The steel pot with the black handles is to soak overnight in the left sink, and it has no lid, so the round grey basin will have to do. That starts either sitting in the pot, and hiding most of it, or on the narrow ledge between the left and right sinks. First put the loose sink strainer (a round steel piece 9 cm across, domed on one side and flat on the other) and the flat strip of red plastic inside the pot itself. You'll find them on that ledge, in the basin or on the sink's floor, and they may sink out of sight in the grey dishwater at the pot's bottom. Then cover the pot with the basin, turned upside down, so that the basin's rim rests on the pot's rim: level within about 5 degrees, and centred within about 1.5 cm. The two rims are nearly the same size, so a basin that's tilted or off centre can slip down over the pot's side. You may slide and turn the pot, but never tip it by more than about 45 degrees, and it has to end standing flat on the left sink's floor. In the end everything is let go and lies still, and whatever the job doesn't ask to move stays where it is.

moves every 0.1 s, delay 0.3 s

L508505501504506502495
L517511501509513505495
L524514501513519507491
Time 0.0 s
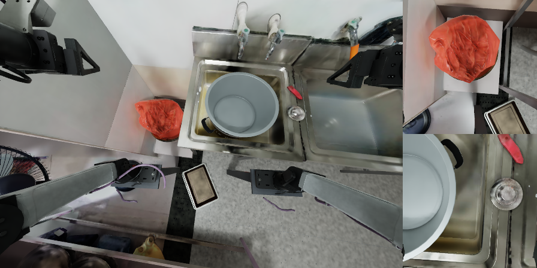C574 R595561305501589545600501496090 L418558314502588548600500497090

L527508503517521508493
L526503507520522509491
L526503510520522509494
R503507502499506501500 L526504510520522509492
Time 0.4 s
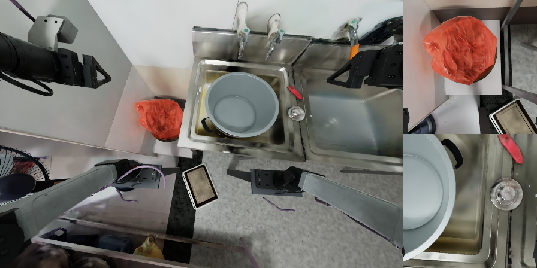C574 R595561305501589545600501496090 L423565312505586551599503485081

R507514504498512503500 L526504511520523508494
R510520505497518504500 L527503510520523508491
R512521508497521504500 L528502510521523508494
R513520509497522504500 L530501509521524508491
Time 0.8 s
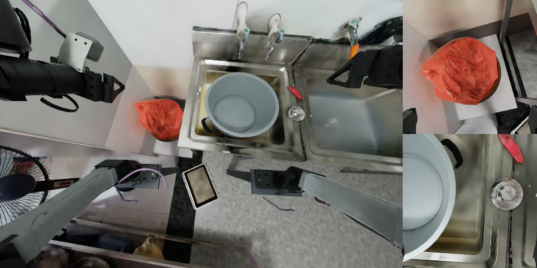C574 R595562305501589545600502494090 L431570312511578562593514465071

R513520510498523504500 L531501509521524507494
R513521510498523504495 L531500508521524507491
R513521509498523503495 L532500508521524507494
R514521509498524503500 L532500506522524507491
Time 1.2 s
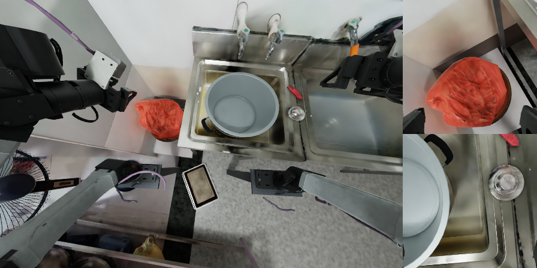C574 R598569306505592539597505476090 L439576312520570569581528449060

R514521509498524503500 L532499506522525506494
R514521509498524503500 L533498505522525506491
R514521508498524503500 L534497505523525506494
R514522508497524503500 L535497504523525506492
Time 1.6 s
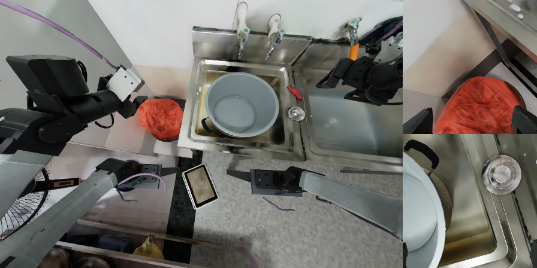C574 R601575308509594534590508456086 L447582312531561573566541437050

R515522507497524503500 L534497503523525506494
R515522507497524503494 L533496502523525506491
R515523506497524503494 L534497502523525506494
R515523505497524503500 L535499500523526506492
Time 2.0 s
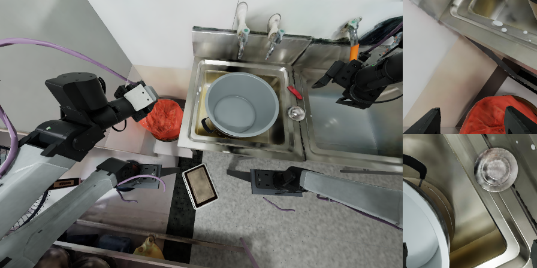C574 R603582310512595529578509438086 L455588312544553573547555431040

R515523505497524503500 L535499499523526505495
R515523504496524503500 L535498499523526505500
R515523504496524503500 L535497498524526505500
R515524504496524503500 L535496497524526505500
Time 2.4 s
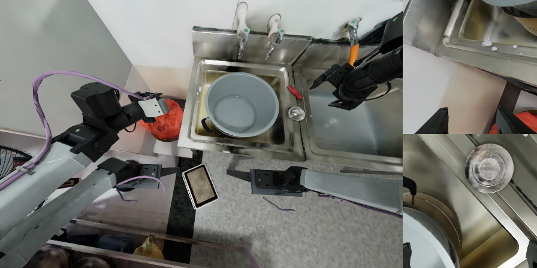C574 R607589312513597522563509423080 L464593312556546569527568432030

R515523505496524503500 L534496496524526504500
R515522505497524502495 L534497495524525504500
R514521505497524502495 L534498494524525504500
R515519506497524502500 L534498493524526504500
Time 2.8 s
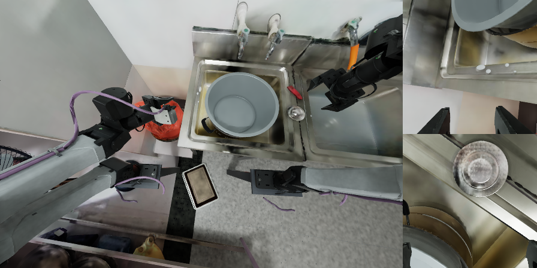C574 R610596313513598515545508411080 L472598311568540561507579440029

R515519506497524502500 L533498493524526504500
R513511506498517501500 L524493494519519502500
R511509505498516500500 L523491495519518501500
R510507505499515500500 L522490497518517501500
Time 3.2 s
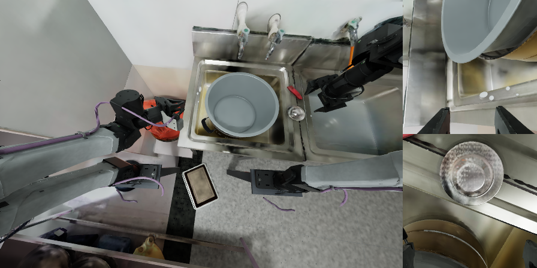C574 R613604314511599507524505403076 L481603310578536550489588453029

R510509504498515501500 L523495497516517501500
R509508502498512500500 L518493498512514500500
R508507502498510500500 L516491498512512500500
R506505502498509500500 L515491498511511500500
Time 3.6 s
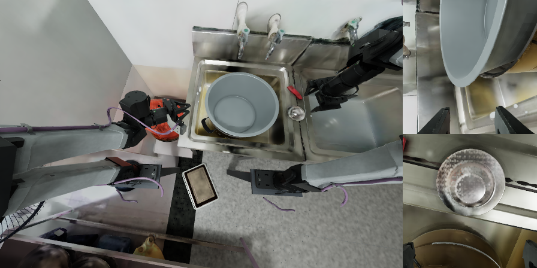C574 R615608316510599504509503401076 L486606309584534542479592467029

R507505502498509500500 L515494497509511500500
R507506502498509501500 L514496497508511500500
R507506501498509501500 L514497497508511500500
R507506501498508501500 L514497497508511500500
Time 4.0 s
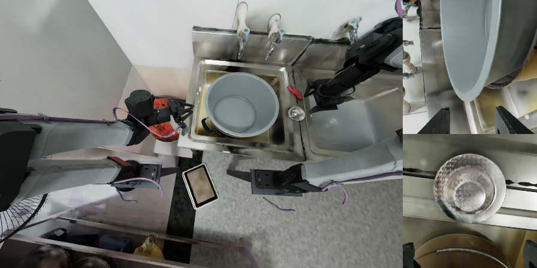C574 R616611316509600502501502400076 L489606308587532537474594478029

R505504501498507501500 L512496497506509500500
R503502501498505501500 L509494497505507499500
R502500500499503500500 L507493498503506498500
L506494498502505498500
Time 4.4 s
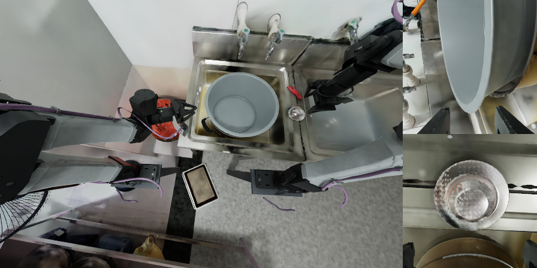C574 R618613317509600501494501400076 L492608308589533533471594484029

R501500498 L506495498502504498500
R501500498 L506495499501504498500
R501500498 L505495499501503499500
R501500498 L504496499
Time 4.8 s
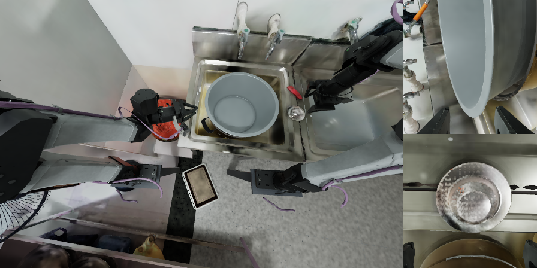C574 R618613318509600501492501400076 L493607308590532531471595487029

R501501498 L502499498
R501501498 L500501498
R501501498
hold
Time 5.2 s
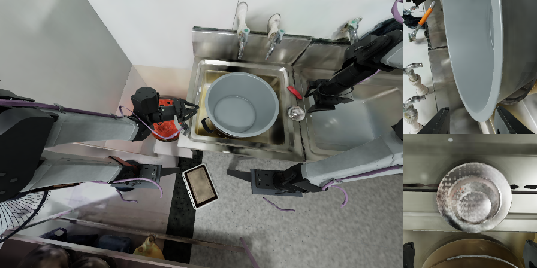C574 R619613318509600501491501400076 L494606308591530529472595490029

hold
hold
hold
hold
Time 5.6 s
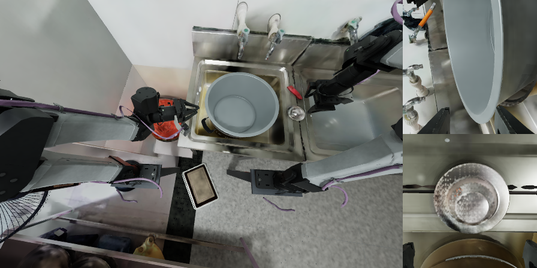C574 R619613317508600500490500400076 L494606307591530529472595490029

hold
hold
hold
R503514499 L507509503501500497500
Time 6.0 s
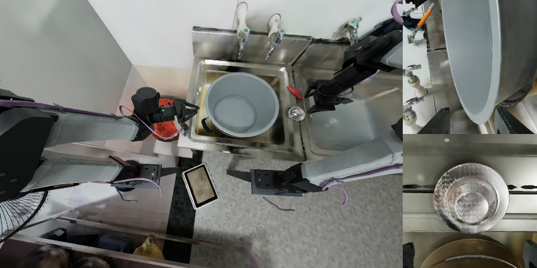C574 R619613317508600499490500400076 L494606307591531528471595489029

R507528498 L514519506502500494500
R507541497 L520527508502500492500
R505548496 L522525510503498490500
R503542500 L523505515507497490500
R503533504502498499500 L524491519509496490500
R503523506503499499500 L522485519508496492500
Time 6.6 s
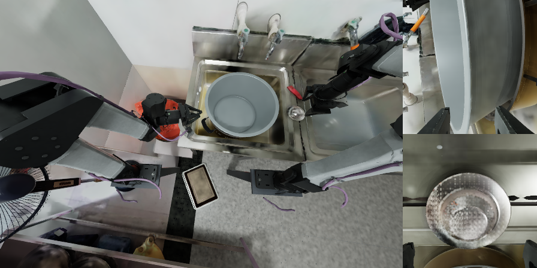C574 R620621316508600498489499401076 L498617306592531525472595487029

R502517504503499499500 L520491516504496494500
R500512501 L511499510500496497500
R499510499 L504504507498496499500
R498509497 L500505505498496500500
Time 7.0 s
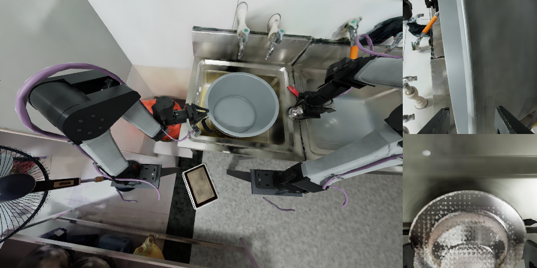C574 R621630316508600498489499401076 L506616310594522527479598494029

R498508496 L500505504498497500500
R497509495 L500504504498498499500
R497509495 L500504504498498499500
R497509495 L500504503
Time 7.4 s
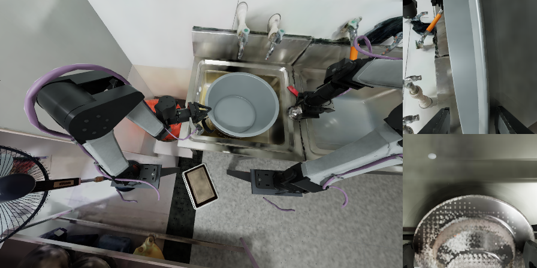C574 R621631317509600499489500401076 L508616311594520528481598495029

R497508495 L500502502
R497508495499499501460 L500500502500499500472
R497508495498499501460 L500499501500499500472
R497509495498499501460 L500499501500500500489
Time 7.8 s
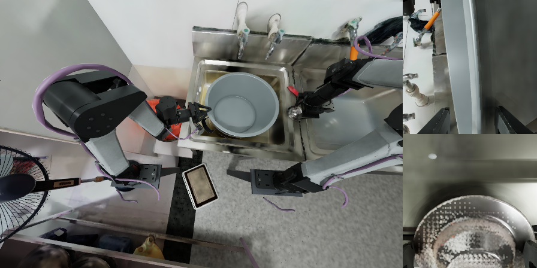C574 R621631317509600500489501401076 L508617312593521529481598493029

R497508495498499501460 L500497501501500499490
R497508495498499501460 L501497500501500499490
R497499495 L500488501500500499490
R497490495 L500479501499499498490
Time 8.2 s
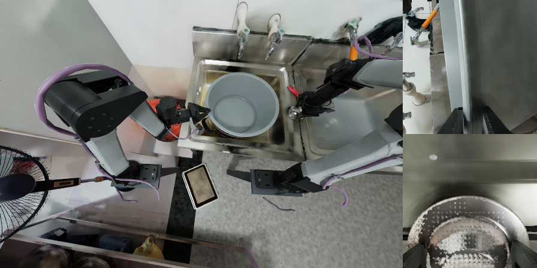C574 R621631317509600500489501401058 L508618312593521529480598491011

R497469496 L500462499496499497490
R498448497 L500446497494499496490
R489451498 L501450498497499495490
R482462499 L501462499501500495491
R476478494 L501482499502501497500
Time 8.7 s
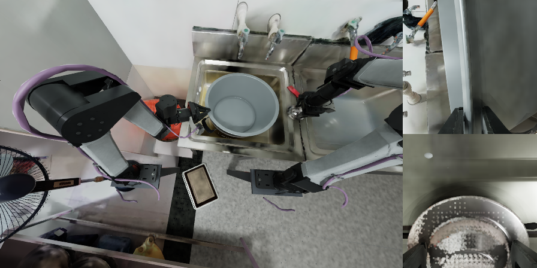C574 R621629316508600498489499401058 L507615311592525529479597486010

R479488494 L500486500502501497500
R483491494 L500486500502501497500
R486489497 L500486500503501497497
R486488498 L501487499502501497496
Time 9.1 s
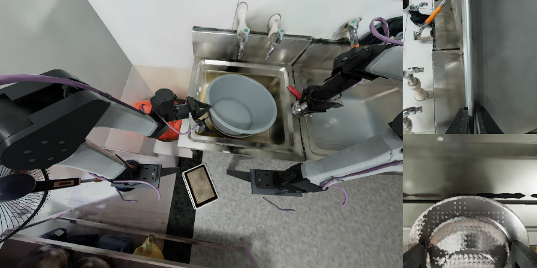C574 R617621317508600498491499400058 L508607311592524530481597483005

R486488499503501499490 L501487499503501497497
R488488500504501499490 L501488499503501497497
R489488501504501499490 L501489499504501497496
R489488503504501499490 L502490499504502497497
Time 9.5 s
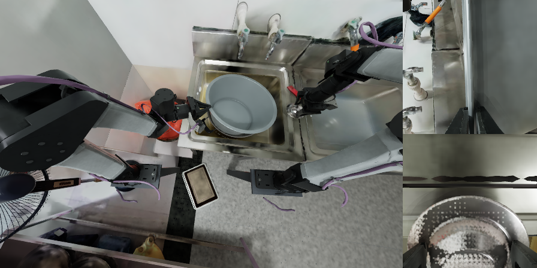C574 R613622315507600496491497400058 L507607311592524530481596482005

R491487504504501499490 L502492499504502498497
R493487504504501499490 L501492499504501498497
R496487503504501499490 L502493499503501498497
R497487502504501499490 L501494499503501498497
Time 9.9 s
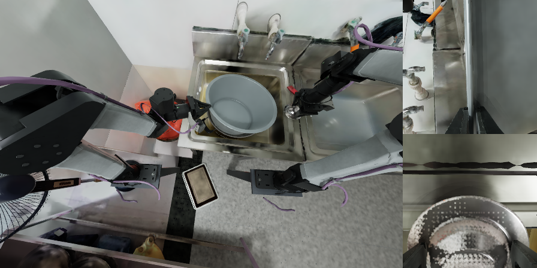C574 R611623314507600495491496401058 L508606311593524530481597482005

R497487502504501499490 L501496500
R497486503504501499490 L500498500
R497488503504500499490
R498493502
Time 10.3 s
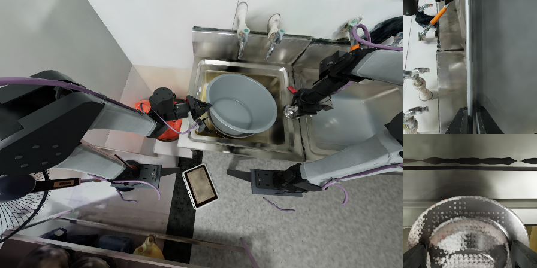C574 R610623314507600495490496401058 L508605311593522529483597484005

R499498500
hold
hold
hold
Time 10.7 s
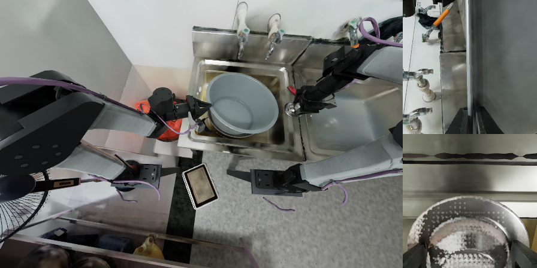C574 R609619315509600500490501400058 L508604311594520529484597485005

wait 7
L498488495499497499496
L497474489499495497496
L497473489499495497496
L492467487498496496496
L487470487496495497496
L486483490494495499496
